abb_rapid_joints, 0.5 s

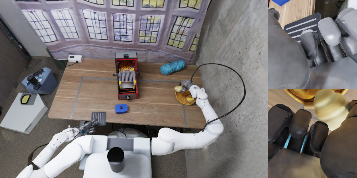R joints 2 -86 -76 -89 -7 6 18, 588 -473 137, 1 1 -100, -98 20 -1, 51, tips -50 -135 238, -48 -200 239, -15 -137 142, 7 -135 145, 23 -142 130. L joints 127 50 -33 -133 -97 32 21, 265 247 76, 52 -84 -14, -9 11 -99, 54, tips -42 132 233, -41 198 234, -12 139 145, 10 140 147, 28 145 133. Camera -161 -49 1350, 52 0 -86, 4 -100 2
T_ROB_R: MoveAbsJ [2.0,-86.3,-76.2,-89.4,-7.3,5.7,18.3], vmax, fine, tool0;
T_ROB_R: g_MoveTo 51.4;
T_ROB_R: Set_thumb [-49.7,-134.6,237.6];
T_ROB_R: Set_index [-48.3,-200.1,238.7];
T_ROB_R: Set_middle [-14.6,-136.7,142.3];
T_ROB_R: Set_ring [7.4,-135.4,145.0];
T_ROB_R: Set_little [23.1,-141.6,129.7];
T_ROB_L: MoveAbsJ [127.3,50.3,-32.6,-132.8,-97.3,32.4,20.9], vmax, fine, tool0;
T_ROB_L: g_MoveTo 53.7;
T_ROB_L: Set_thumb [-42.5,132.4,232.9];
T_ROB_L: Set_index [-41.0,197.6,233.8];
T_ROB_L: Set_middle [-12.2,139.1,144.7];
T_ROB_L: Set_ring [10.2,140.3,146.7];
T_ROB_L: Set_little [28.3,144.8,133.3];

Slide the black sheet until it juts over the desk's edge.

T_ROB_R: MoveAbsJ [-4.7,-82.1,-74.2,-75.8,-9.1,13.5,12.7], vmax, fine, tool0;
T_ROB_R: g_MoveTo 7.4;
T_ROB_R: Set_thumb [-50.1,-133.9,237.7];
T_ROB_R: Set_index [-48.3,-200.2,238.7];
T_ROB_L: MoveAbsJ [129.0,48.9,-29.8,-129.0,-91.4,31.5,12.9], vmax, fine, tool0;
T_ROB_L: g_MoveTo 50.5;
T_ROB_L: Set_thumb [-42.0,133.5,232.8];
T_ROB_L: Set_index [-40.9,197.2,233.8];
T_ROB_L: Set_middle [-12.3,139.2,144.7];
